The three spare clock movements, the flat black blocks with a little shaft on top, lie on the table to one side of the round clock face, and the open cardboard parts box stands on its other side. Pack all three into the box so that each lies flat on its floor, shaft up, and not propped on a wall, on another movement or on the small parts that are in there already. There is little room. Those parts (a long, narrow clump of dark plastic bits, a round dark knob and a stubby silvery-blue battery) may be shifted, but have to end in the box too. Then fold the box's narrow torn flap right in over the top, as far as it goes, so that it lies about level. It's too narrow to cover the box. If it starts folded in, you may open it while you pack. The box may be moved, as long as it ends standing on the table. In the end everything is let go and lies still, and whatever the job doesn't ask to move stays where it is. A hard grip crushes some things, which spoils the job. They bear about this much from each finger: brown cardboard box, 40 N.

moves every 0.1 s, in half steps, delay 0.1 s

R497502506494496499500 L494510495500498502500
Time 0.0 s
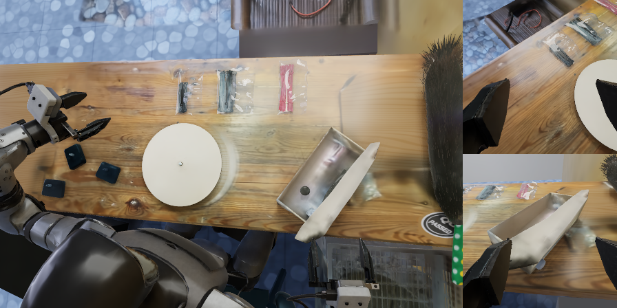C577 R525651230498526596600503501080e487658174 L403635298555562556573497432080e367626240

R495502512490490499500 L491520491502496504500
R492502517486486497500 L487526487501494506500
R493502515486488497500e524472476 L491522487503494508500
R492502517488488495500e524472476 L491522489503496508500e493498469
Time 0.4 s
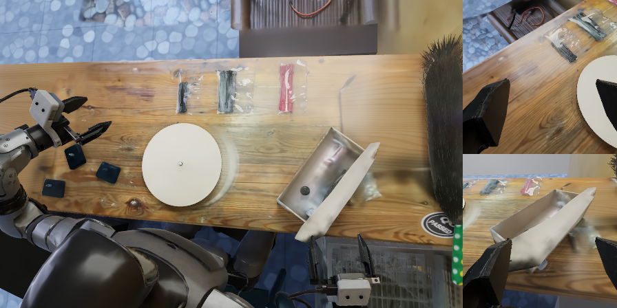C577 R524651232493532594600502506080e490657173 L401638296552562558575498434080e367629238

R488500523490486497500 L491526491501496508500e493494463
R489498527494486495500 L495522491505498507500
R489500527492486495500 L498514496510498505500
R492500521492488495500 L497516494505498507500
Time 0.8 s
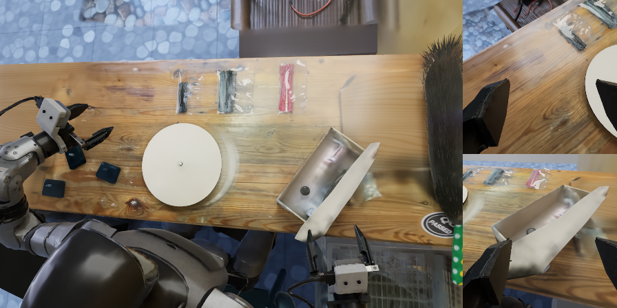C577 R522652236487538591599501514080e495653171 L399643295546565560578503437080e366629233

R492500521492488495500e530480499 L495524493503500508500
R494500524493488493500e532478499 L491528493503498508500e499500470
R489498529493484493500 L491530491503498508500e499502468
R491498529493484493500 L493528491503498506500
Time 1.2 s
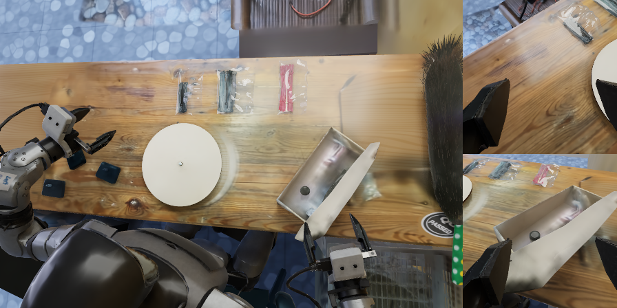C577 R521652240481544588597498523080e500650172 L397648293543566562579507439080e366631229

R494498524492488495500 L497522494505498507500
R496500522492490495500 L493524493503498506500
R496500522490488495500 L493526491503498506500
R496500524491486493500 L489528489503498506500
